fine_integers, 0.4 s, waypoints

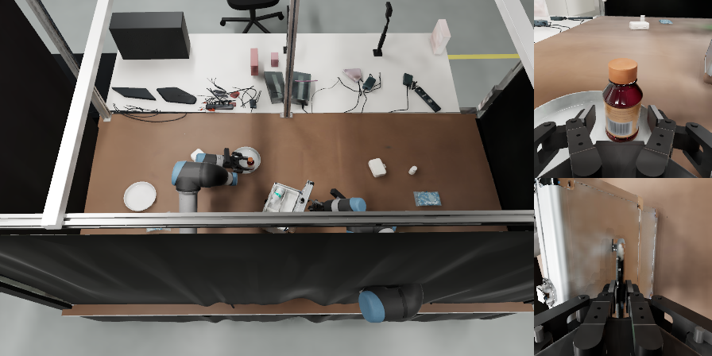R 247 -82 233, 24 65 -72, -25 -68 -69, 10. L 606 268 47, 10 -93 -35, -99 -11 1, 58. Camera -493 146 2055, 45 0 -89, 1 -100 0
24658,-8187,23275,-23482,4254,-1667,1026,60650,26826,4684,15656,-13918,10789,5829

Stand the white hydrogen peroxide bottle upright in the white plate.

24661,-8185,23277,-23480,4259,-1653,0,60364,27809,11484,15745,-13909,10698,5844
